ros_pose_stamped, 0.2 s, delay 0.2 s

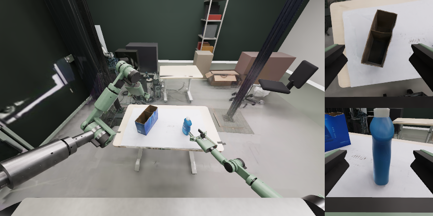R 654 -254 139, 91 37 -21, 38 -93 -1, 75. L 756 159 386, 46 -8 -88, -17 -98 -1, 75. Base. Camera 103 1 867, 76 0 -65, 0 -100 0
right_pose: {position: {x: 0.6538, y: -0.2536, z: 0.1394}, orientation: {x: -0.764, y: -0.147, z: -0.616, w: 0.123}}
right_gripper: {position: 0.0754}
left_pose: {position: {x: 0.7564, y: 0.1585, z: 0.3857}, orientation: {x: 0.967, y: -0.085, z: 0.241, w: 0.018}}
left_gripper: {position: 0.0754}
base: {forward: 0.0000, left: 0.0000, turn_left: 0.000}

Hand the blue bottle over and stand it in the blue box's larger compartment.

right_pose: {position: {x: 0.6983, y: -0.2494, z: 0.0968}, orientation: {x: -0.761, y: -0.168, z: -0.610, w: 0.144}}
right_gripper: {position: 0.0725}
base: {forward: 0.0000, left: 0.0000, turn_left: -0.001}
